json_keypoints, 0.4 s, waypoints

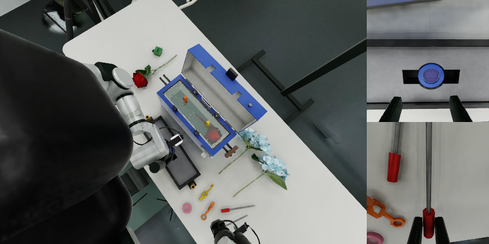R 151 -465 48, -3 1 -100, -21 -98 0, 14. L 150 -40 78, 11 0 -99, 0 -100 0, 61. Camera 202 -124 894, 12 18 -98, 82 -58 0
{"right": {"points": [154.8, -466.1, 167.6, 154.4, -448.0, 47.7, 147.0, -481.7, 47.6]}, "left": {"points": [136.6, -40.3, 197.7, 149.4, -81.1, 78.4, 149.7, 0.4, 78.4]}}

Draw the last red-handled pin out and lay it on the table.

{"right": {"points": [154.7, -466.1, 167.6, 152.9, -455.1, 47.7, 148.6, -474.7, 47.7]}, "left": {"points": [135.4, -51.9, 197.3, 152.0, -93.1, 78.6, 153.1, -11.3, 78.6]}}
